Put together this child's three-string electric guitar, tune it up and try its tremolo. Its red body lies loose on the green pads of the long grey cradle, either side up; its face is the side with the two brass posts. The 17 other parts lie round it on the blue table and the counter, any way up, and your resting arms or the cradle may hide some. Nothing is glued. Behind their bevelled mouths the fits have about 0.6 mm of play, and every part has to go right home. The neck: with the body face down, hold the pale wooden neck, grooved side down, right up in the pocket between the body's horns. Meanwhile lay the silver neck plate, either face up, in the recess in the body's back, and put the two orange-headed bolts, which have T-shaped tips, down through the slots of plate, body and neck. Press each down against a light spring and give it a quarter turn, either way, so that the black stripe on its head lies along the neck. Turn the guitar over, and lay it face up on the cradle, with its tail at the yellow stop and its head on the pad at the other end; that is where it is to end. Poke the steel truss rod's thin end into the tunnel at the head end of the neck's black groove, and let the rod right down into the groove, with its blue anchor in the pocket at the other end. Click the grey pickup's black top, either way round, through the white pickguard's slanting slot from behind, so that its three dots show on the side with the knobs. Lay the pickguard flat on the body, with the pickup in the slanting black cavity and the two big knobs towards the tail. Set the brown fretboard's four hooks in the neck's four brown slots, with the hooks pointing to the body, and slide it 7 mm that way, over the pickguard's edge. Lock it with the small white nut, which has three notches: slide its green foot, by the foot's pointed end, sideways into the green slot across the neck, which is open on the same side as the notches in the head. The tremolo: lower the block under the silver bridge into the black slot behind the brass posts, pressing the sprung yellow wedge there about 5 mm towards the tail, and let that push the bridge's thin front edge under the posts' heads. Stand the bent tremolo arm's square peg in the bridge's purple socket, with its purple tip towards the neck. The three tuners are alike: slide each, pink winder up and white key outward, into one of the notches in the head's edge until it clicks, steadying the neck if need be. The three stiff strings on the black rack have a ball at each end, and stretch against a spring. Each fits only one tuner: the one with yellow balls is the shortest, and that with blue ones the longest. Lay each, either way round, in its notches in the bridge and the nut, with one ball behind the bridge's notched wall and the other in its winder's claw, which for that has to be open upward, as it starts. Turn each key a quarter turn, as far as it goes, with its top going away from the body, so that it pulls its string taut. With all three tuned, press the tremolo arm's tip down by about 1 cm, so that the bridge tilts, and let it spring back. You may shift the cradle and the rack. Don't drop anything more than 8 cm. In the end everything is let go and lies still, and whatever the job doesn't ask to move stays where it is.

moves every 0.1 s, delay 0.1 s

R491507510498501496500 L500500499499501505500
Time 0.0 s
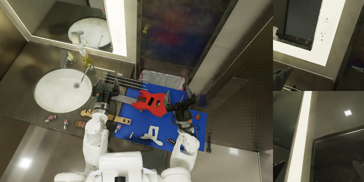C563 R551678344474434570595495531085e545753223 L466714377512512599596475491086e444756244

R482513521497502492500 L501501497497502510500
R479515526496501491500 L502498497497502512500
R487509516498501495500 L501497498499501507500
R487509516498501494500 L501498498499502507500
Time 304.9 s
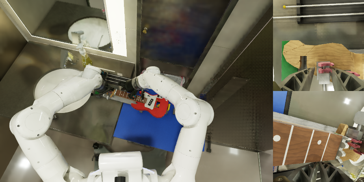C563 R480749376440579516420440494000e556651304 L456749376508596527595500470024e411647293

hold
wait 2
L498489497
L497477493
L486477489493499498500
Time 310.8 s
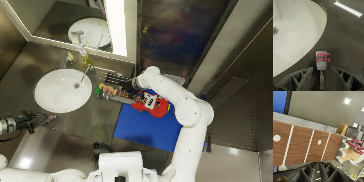C563 R480749376440579516420440494000e556651304 L367760332562568540554500416028e372671255

L505507504500499501500
L506506503
L505504502
L504504502
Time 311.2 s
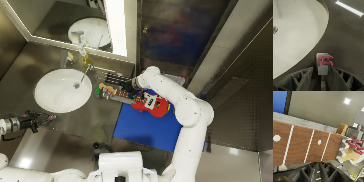C563 R480749376440579516420440494000e556651304 L369763334561568540555500416028e372671256

L504505502
L505505502
L504504502
L502502501
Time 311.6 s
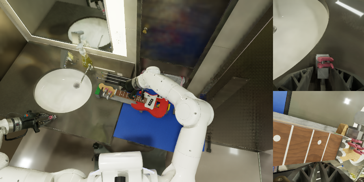C563 R480749376440579516420440494000e556651304 L370765335561569540555500416028e372672256

hold
hold
hold
L500501500500500500471
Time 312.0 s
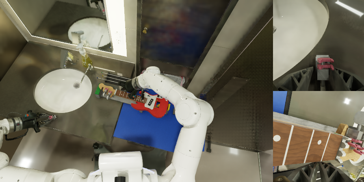C563 R480749376440579516420440494000e556651304 L371765335561569540555500416028e372672257

L500500501500500500471
L500500501500500500485
L500500500500500500487
L499500500500500500487
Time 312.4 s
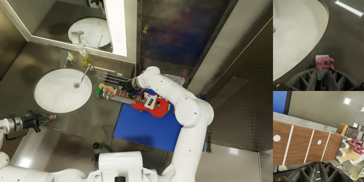C563 R480749376440579516420440494000e556651304 L371765335561569540555500416014e372672257

L499500500500500500487
hold
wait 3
L505485502499499500490
L510470504497498501490
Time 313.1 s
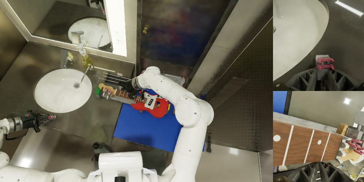C563 R480749376440579516420440494000e556651304 L371764335561569540555500416014e373670257

L521474510496496503490
L530488512494495504490
L537495510491495503490
L525496506494497502490
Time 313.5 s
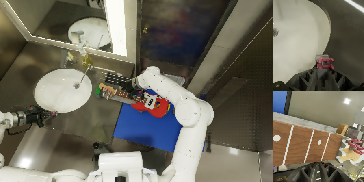C563 R480749376440579516420440494000e556651304 L379756340555575538561496421014e377658256

L524496507496497502490
L529497511494494503490
L536494514493494504490
L525496508495496503490
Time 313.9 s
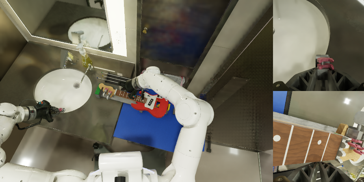C563 R480749376440579516420440494000e556651304 L389755344548580535567492426014e382649259

L525496507496496503490
L529496510494494504490
L537493514494494504490
L525497508496496502490
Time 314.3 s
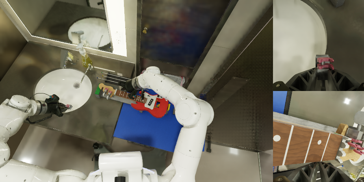C563 R480749376440579516420440494000e556651304 L400752349541585533574491433014e388642263

L524498506495496503490
L527497510494494505490
L537494514495494505490e516491513
L524498508496496503490e508497508
